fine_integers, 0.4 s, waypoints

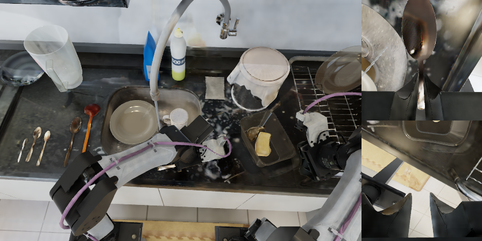R 179 -335 217, 35 22 -91, 50 -87 -2, 25. L 234 -8 57, 14 -27 -95, -97 -23 -7, 7. Camera -32 0 849, 48 1 -88, 4 -100 1
17869,-33499,21694,-28517,-7579,-6055,2461,23370,-760,5704,23293,-18694,4192,698

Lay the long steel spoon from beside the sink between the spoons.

17857,-33512,21716,-28534,-7583,-6060,2490,22719,16104,5735,27752,-13592,5226,0
